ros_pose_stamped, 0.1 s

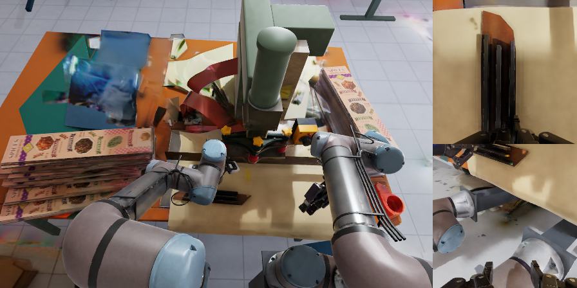R 172 -283 195, -53 60 -60, 8 -67 -74, 50. L 303 30 40, 0 1 -100, 100 -8 0, 6. Camera -124 19 1043, 54 0 -84, 2 -100 1
right_pose: {position: {x: 0.1715, y: -0.2827, z: 0.1948}, orientation: {x: -0.882, y: -0.145, z: 0.237, w: 0.381}}
right_gripper: {position: 0.0505}
left_pose: {position: {x: 0.3032, y: 0.0296, z: 0.0403}, orientation: {x: -0.733, y: -0.680, z: -0.004, w: 0.001}}
left_gripper: {position: 0.0059}

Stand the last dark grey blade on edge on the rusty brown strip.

right_pose: {position: {x: 0.1717, y: -0.2829, z: 0.1949}, orientation: {x: -0.882, y: -0.145, z: 0.237, w: 0.381}}
left_pose: {position: {x: 0.3022, y: 0.0304, z: 0.0376}, orientation: {x: -0.733, y: -0.680, z: -0.001, w: 0.003}}
left_gripper: {position: 0.0209}
